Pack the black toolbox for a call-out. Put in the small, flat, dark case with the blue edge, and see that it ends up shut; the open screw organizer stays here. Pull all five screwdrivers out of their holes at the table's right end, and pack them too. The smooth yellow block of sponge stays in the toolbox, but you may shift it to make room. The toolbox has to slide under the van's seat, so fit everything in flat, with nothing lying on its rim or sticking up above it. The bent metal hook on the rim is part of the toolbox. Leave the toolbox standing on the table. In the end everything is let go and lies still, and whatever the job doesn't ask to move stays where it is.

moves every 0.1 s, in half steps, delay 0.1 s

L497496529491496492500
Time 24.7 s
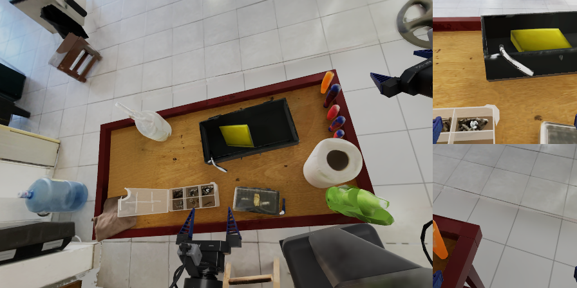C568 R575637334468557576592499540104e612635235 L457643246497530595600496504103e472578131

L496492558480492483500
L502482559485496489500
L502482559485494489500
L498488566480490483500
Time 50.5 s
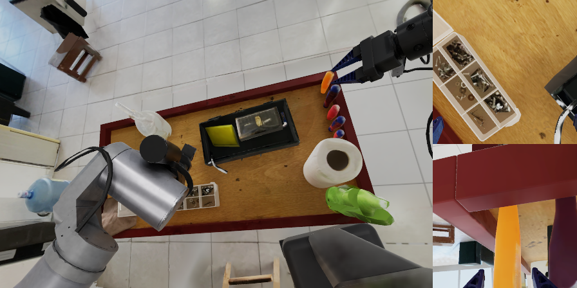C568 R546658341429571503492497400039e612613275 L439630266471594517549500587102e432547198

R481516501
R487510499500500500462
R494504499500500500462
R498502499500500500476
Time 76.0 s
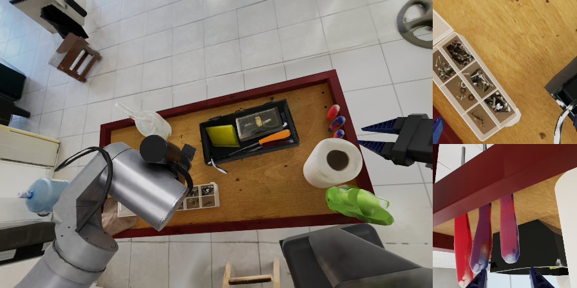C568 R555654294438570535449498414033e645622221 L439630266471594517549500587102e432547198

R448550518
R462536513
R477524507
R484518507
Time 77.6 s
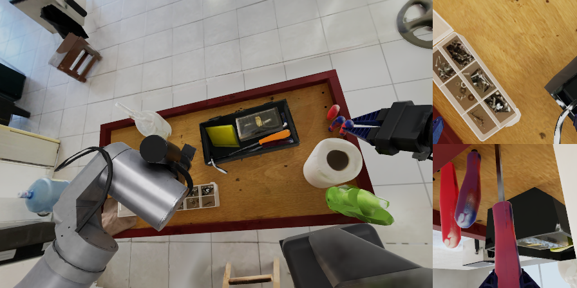C568 R546637297439571534449496414018e635627238 L439630266471594517549500587102e432547198

R497420505
R502470508507502500490
hold
hold
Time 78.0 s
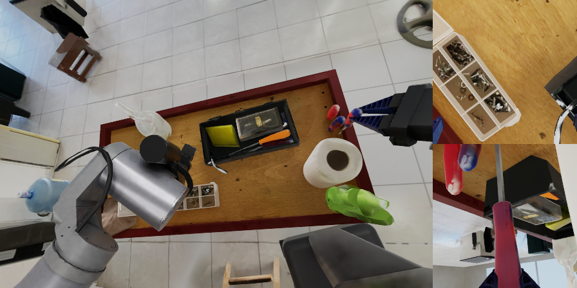C568 R546627298437570534450496414018e630625251 L439630266471594517549500587102e432547198

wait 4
R472486500495488497490
R446474501492478493490
R453476505496482495490
R453478501492480493490e489446582
R443474499489474491490e482430594
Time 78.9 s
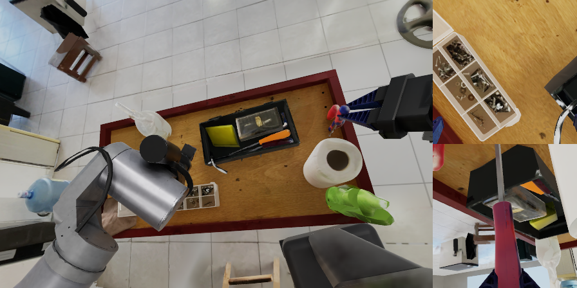C568 R536622297436574520462492408018e626619263 L439630266471594517549500587102e432547198

R457476507497482494490
R482492503528458491490
R497502498559426486490e532460521
R501504503567418484490e535456523
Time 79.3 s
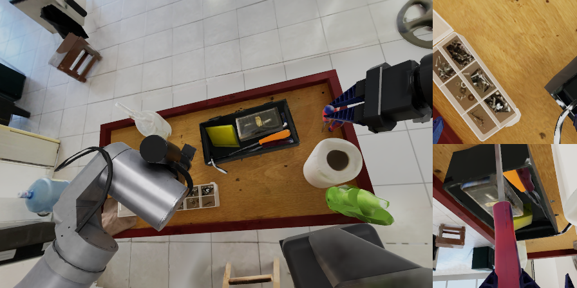C568 R531619298437576514496515401018e625610274 L439630266471594517549500587102e432547198

R499504502569416485490
R497502501569416485490
R499502502569418485490
R499502502566418486490
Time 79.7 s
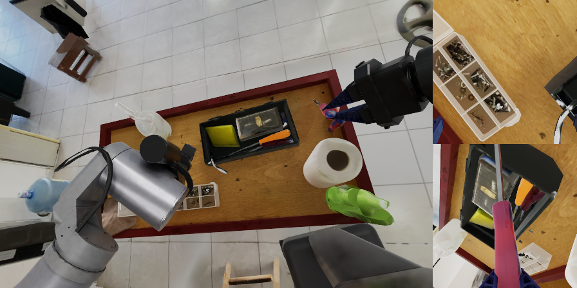C568 R531619298437576514555557438018e630602278 L439630266471594517549500587102e432547198

R500502500567416484490
R499502502569416485490
R497502501569416485490e490484513
R500502500567418484490e489486510
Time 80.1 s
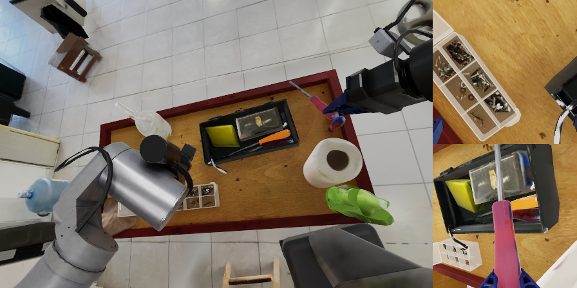C568 R531619298437576513577561515018e630596282 L439630266471594517549500587102e432547198

R498502499568416487490
R498502499569416485490
R499502497569418485490
R498500499569416485490
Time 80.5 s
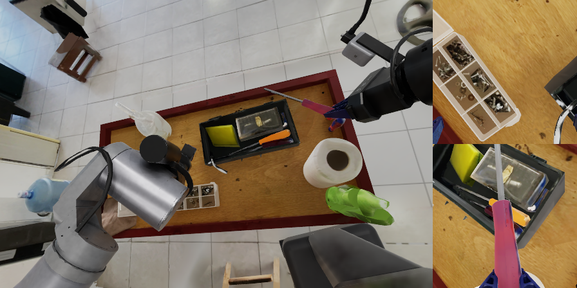C568 R530619298437576513550527582018e629593284 L439630266471594517549500587102e432547198

R500502500569416485490
R479524500537444492490e482510503
R459548499503472495490e460530505
R449560496489480496490
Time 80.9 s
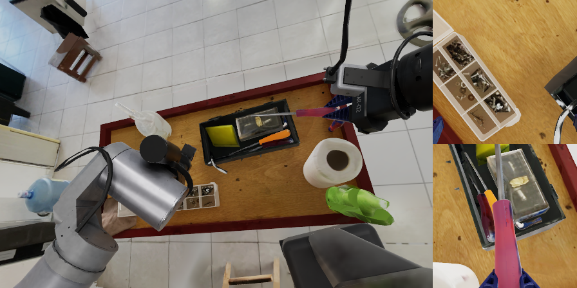C568 R528622298437577510512497599018e628591285 L439630266471594517549500587102e432547198

R465540500492488498490
R466538499494488499490
R454548499494482499490
R449558496490480497490
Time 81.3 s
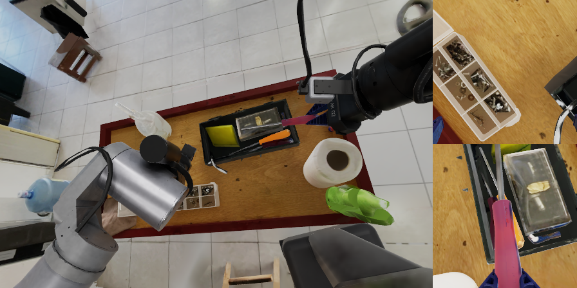C568 R518632298438578497499502600018e619595285 L439630266471594517549500587102e432547198

R466540499493488496490
R468542500495490497490
R462552498494484499490
R459564495492484498490
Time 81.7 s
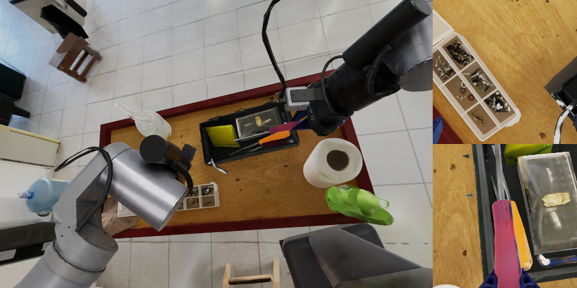C568 R511641297440579487487507599018e611598285 L439630266471594517549500587102e432547198

R472568500495490497490
R483574497497494498490
R492566498
R496554495
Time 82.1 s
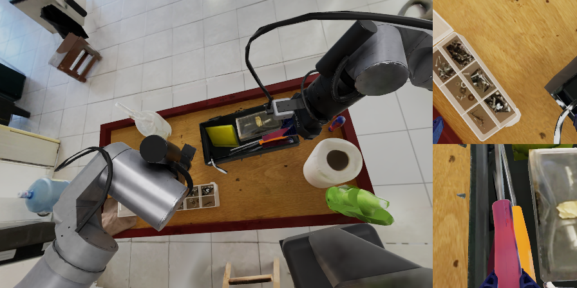C568 R507654297442579482483509598018e605602284 L439630266471594517549500587102e432547198

R498542496e490524485
R500530496
R500516496
R498506499498500499514
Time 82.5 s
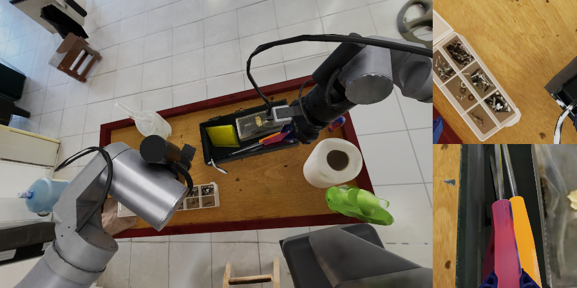C568 R507660297442580482483509598018e604605282 L439630266471594517549500587102e432547198

R497504498498500499507
R497502498500500500505
R499502495
R499502497
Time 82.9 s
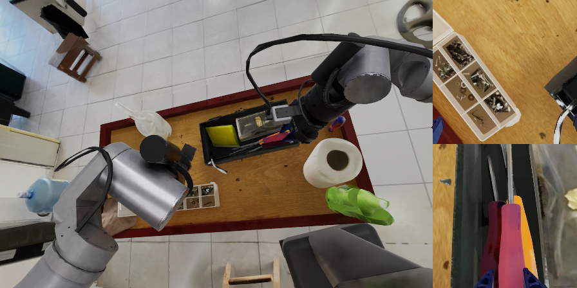C568 R507660297442580482483509598025e603605282 L439630266471594517549500587102e432547198

hold
hold
R511468502
R523432504
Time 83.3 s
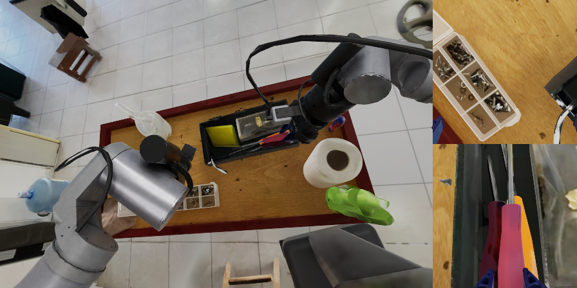C568 R507659297442580481483511598024e604604283 L439630266471594517549500587102e432547198

R529410514502500501505
R528410516502500501505
R529412514502500501510
R529412514502500501508
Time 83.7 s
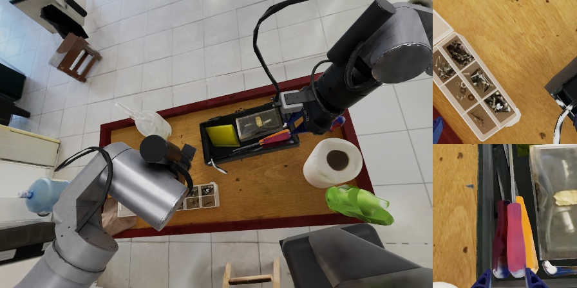C568 R513641298442579481483511598031e608599286 L439630266471594517549500587102e432547198

R516448512502500501505e503484506
R505482507e497500501
hold
hold
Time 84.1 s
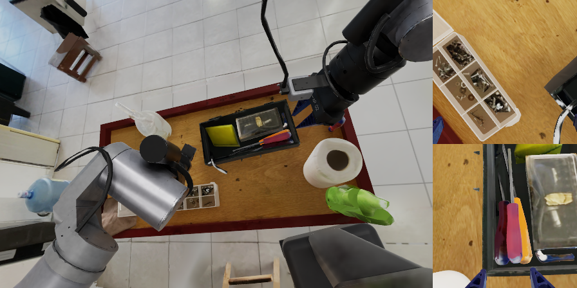C568 R515635300442579481483510598036e609596287 L439630266471594517549500587102e432547198

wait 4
R501498503473538491500
R499498502446576482500
R497498501438586480500
R498498499437586481500
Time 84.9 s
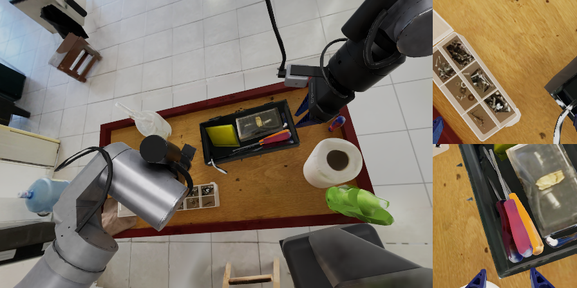C568 R515635300443580482528540587036e608597287 L439630266471594517549500587102e432547198

R498498499437586481500
R498500499437586481500
R498500499437586481500
R498500499437586481500
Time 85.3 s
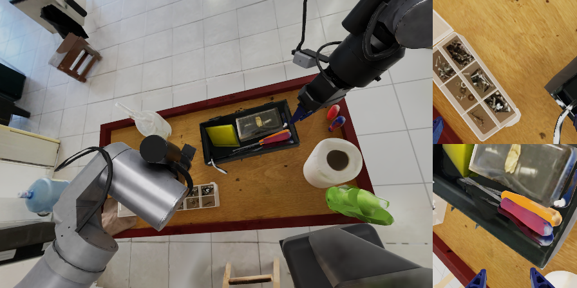C568 R515635301442580483575560526036e607598286 L439630266471594517549500587102e432547198

R498500499435588480500
R500500500435588480500
R500500500437586481500
R499500497438586482500
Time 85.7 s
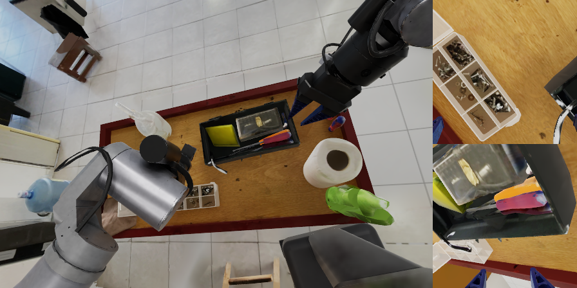C568 R516635301443580482574541447036e608602284 L439630266471594517549500587102e432547198

R497500498438586482500
R497498498437586481500
R526500499461562496500
R557506501489540507500
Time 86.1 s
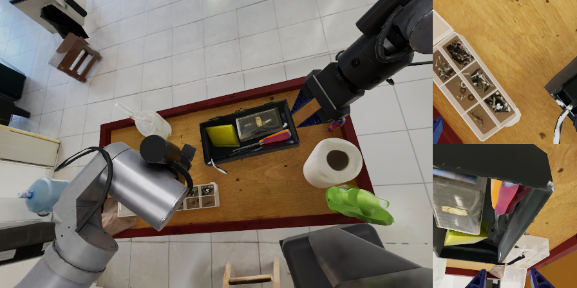C568 R517635300441579483532504405036e612606280 L439630266471594517549500587102e432547198

R546508504499522506500
R542508499499520506500e546534457
R556510503497530510500
R544512500497520505500
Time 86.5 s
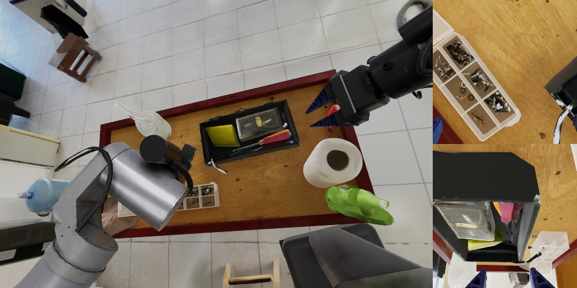C568 R528637301434575494512503401036e624613271 L439630266471594517549500587102e432547198

R543512502499520506500
R554516504497530510500
R544518500497522505500
R539518500499520506500
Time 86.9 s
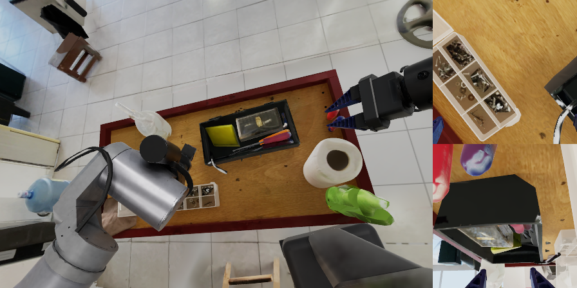C568 R537640301431573503497501400036e634618259 L439630266471594517549500587102e432547198

R553524505497530510500
R544522500495522504500
R535520500497518505500
R537522503499522506500
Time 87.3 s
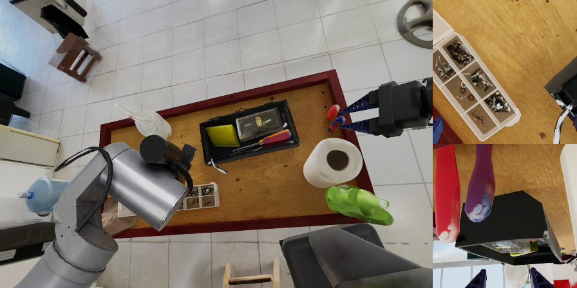C568 R545644302429569513481499402036e640621247 L439630266471594517549500587102e432547198

R541528501496522507500
R521512500499512506500e499512458
R516512500498510503500e495512465
R516512500498512503500
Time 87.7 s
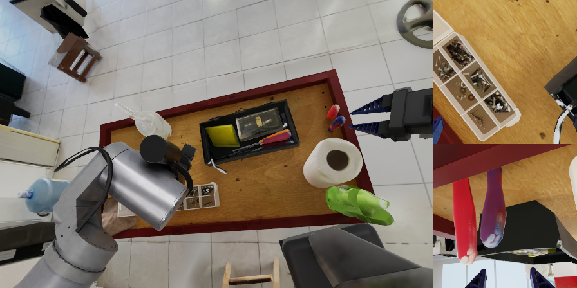C568 R551648302429567520470497405036e642623237 L439630266471594517549500587102e432547198

R518514501498512503500
R513510501499510502500
R511508502501506503500
R509504501500506504500
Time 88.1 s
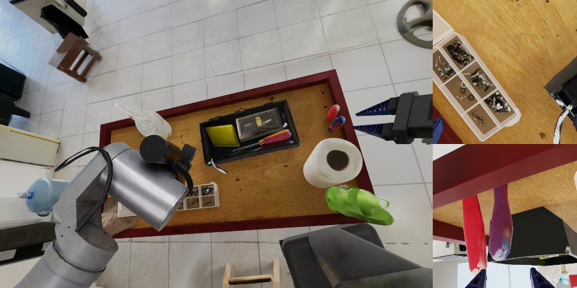C568 R555651302429566525464496407036e642624231 L439630266471594517549500587102e432547198

R509506501498506503500
R507506500499506502500
R508506502499506502500
R506504501
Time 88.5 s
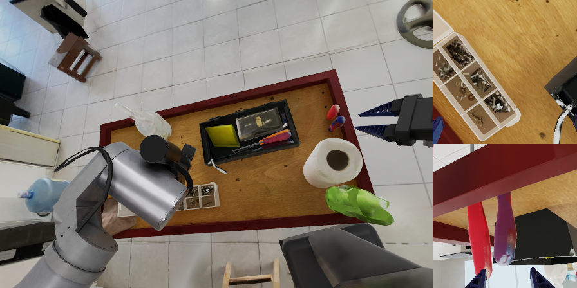C568 R557652302429566527460494409036e643624228 L439630266471594517549500587102e432547198

hold
hold
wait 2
R477518507
R456538516
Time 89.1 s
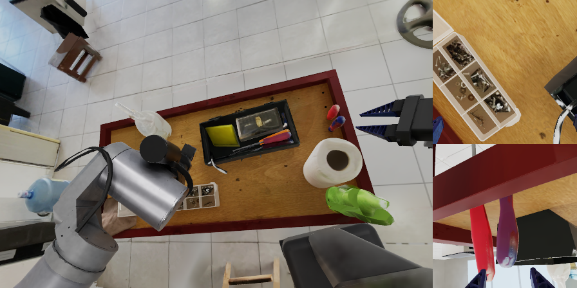C568 R556654303430565528459494409036e641625228 L439630266471594517549500587102e432547198

R444546516
R461532512
R475520506
R483514506
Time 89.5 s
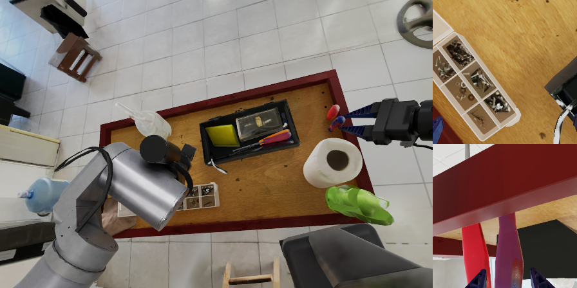C568 R548661306429565527459494409036e636628230 L439630266471594517549500587102e432547198

R481514505
R486508504502500501464
R493502500502500501464
R498502499500500500478
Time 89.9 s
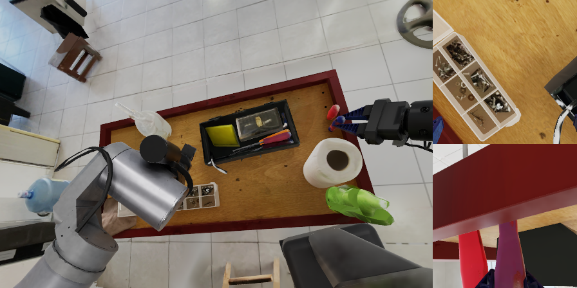C568 R546662307429565528459494409021e634629231 L439630266471594517549500587102e432547198

R499502497498500499480
R499502497500498500480
R499502497501498498480
R500452500
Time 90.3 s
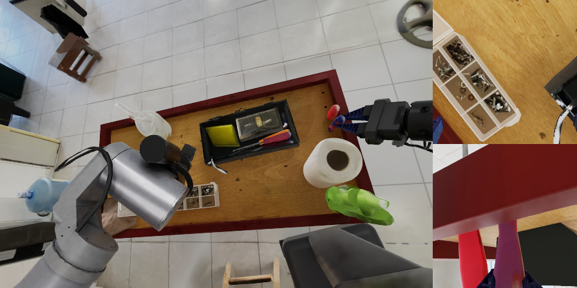C568 R546662307429565528459494409021e634629232 L439630266471594517549500587102e432547198

R500404500
R499370506e496494546
R499372506e490492557
R498370508
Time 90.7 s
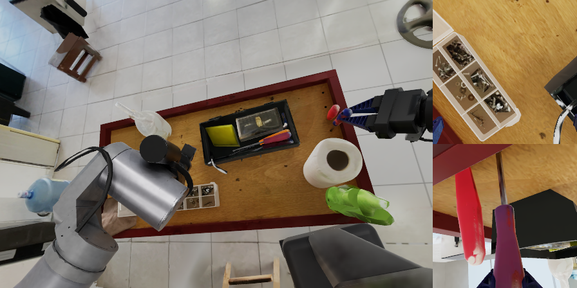C568 R546642306430566527459493409021e634627240 L439630266471594517549500587102e432547198

R500372507
R500422507
R499472506
hold
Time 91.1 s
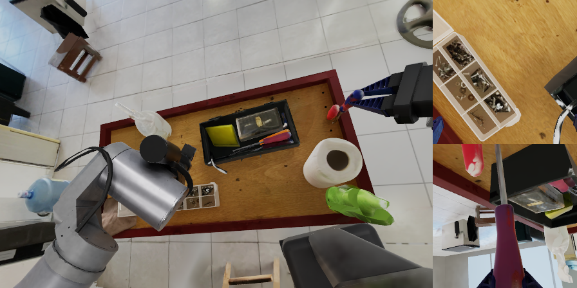C568 R546626307429565528459494409021e633623252 L439630266471594517549500587102e432547198

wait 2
R474486494500486493490
R448474486496474486490
R454474492499480490490
R454478492500478488490
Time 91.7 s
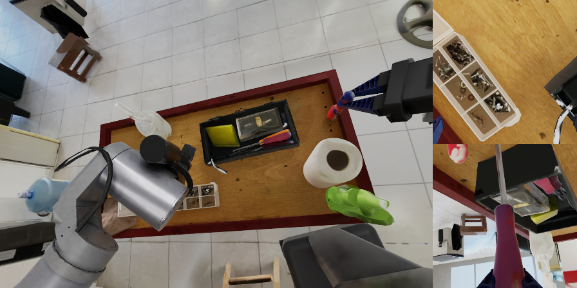C568 R539623305431570519470495405021e629619262 L439630266471594517549500587102e432547198

R446478485497472485490
R457476491499478490490e479446567
R483490497531456490490e514456536
R499502502563428491490
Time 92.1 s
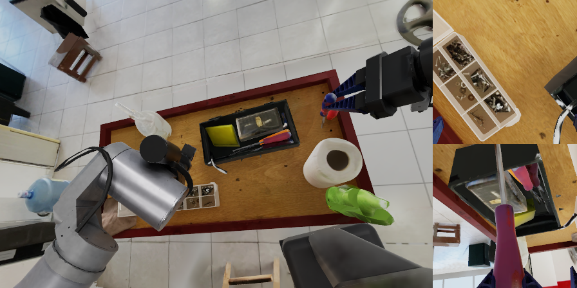C568 R532620303434575508494506400021e625611273 L439630266471594517549500587102e432547198

R499500502571420490490
R499500502571420490490
R499496502572418491490
R499498502571418490490
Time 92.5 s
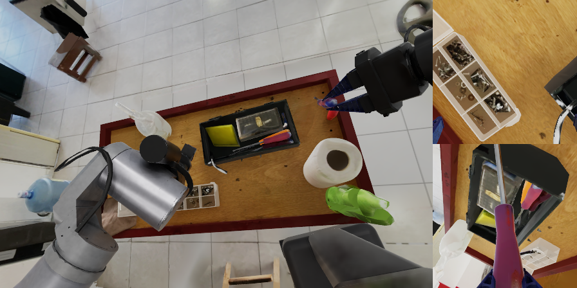C568 R531620303434575509551552431021e627605277 L439630266471594517549500587102e432547198

R499498502572418491490
R498498499572418491490
R500498500571418490490
R498498499571418490490
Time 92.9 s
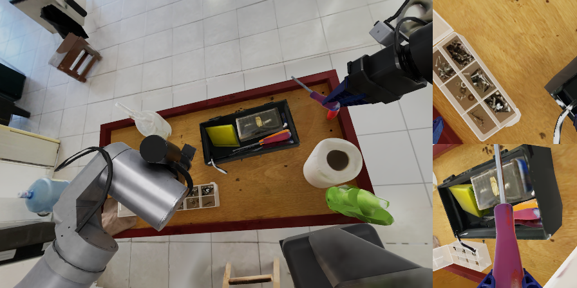C568 R531620303434575508575566497021e628600280 L439630266471594517549500587102e432547198

R499498502572420491490
R498498499572418491490
R500498500572418491490
R498498499572418491490
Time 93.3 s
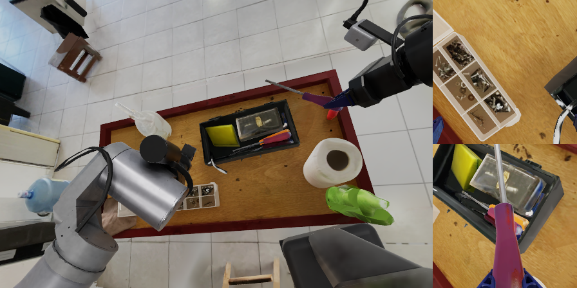C568 R531620303434575508551537578021e627596283 L439630266471594517549500587102e432547198

R474514494539442493490e471502511
R450530487507468492490e440512516
R440538484495476493490
R442538485495476493490
